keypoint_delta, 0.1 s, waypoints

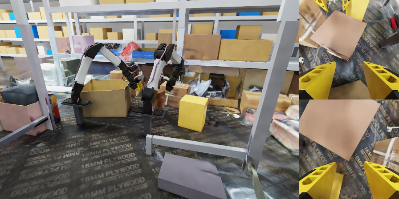R 145 444 1268, -42 91 8, 19 0 98, 62. L -79 431 1271, 66 72 -23, -26 -7 -96, 61. Camera 665, 0 38 92, 100 0 0

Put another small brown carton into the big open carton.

R494485494498498501496501492 L504499501503500499506496508
